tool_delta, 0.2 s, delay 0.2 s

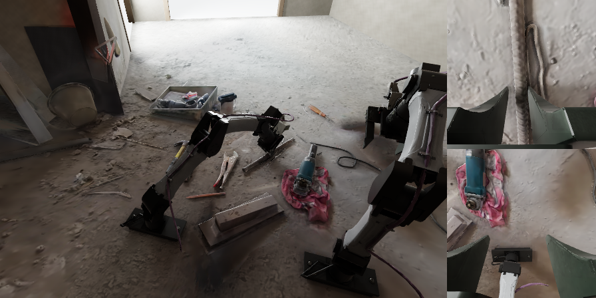R 474 472 545, 13 89 44, 96 1 -29, 87. L 219 768 850, 46 82 34, 60 -1 -80, 30. Camera 790, 0 66 75, 100 0 0

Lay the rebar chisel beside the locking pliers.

R500500500500500500500 L498499501501499500470
